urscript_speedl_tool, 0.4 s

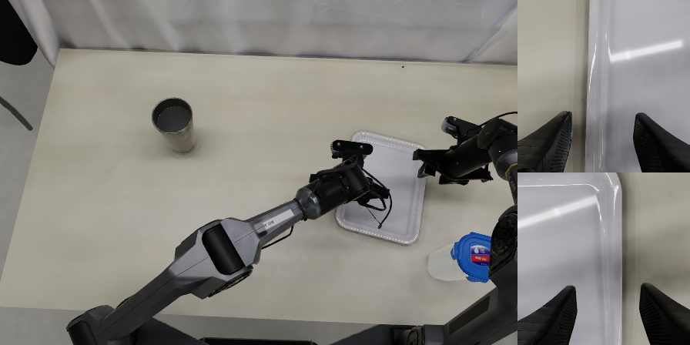R 399 844 300, -15 99 4, 95 16 -28, 45. L 205 855 274, 20 95 25, 96 -14 -26, 46. Camera 912, 0 94 34, 100 0 0

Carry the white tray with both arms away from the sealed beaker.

speedl(in_tool([-0.001, -0.003, 0.004, 0.03, 0.00, 0.03]), a=5) # right
rq_move(139) # right
speedl(in_tool([-0.001, 0.000, 0.000, 0.00, 0.00, 0.00]), a=5) # left
rq_move(139) # left
